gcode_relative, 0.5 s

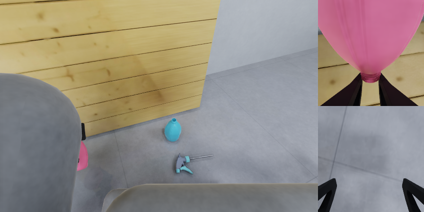R 260 -682 68, 18 -22 -96, -78 -62 0, 89. L 443 413 183, 55 33 -77, -32 93 17, 22. Base. Camera 64 62 732, 70 -1 -71, -1 -100 0

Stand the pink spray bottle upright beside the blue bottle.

T2 G91 G1 X30.9 Y-48.7 Z15.9 A-0.1 B-15.4 C-12.1 S14.4
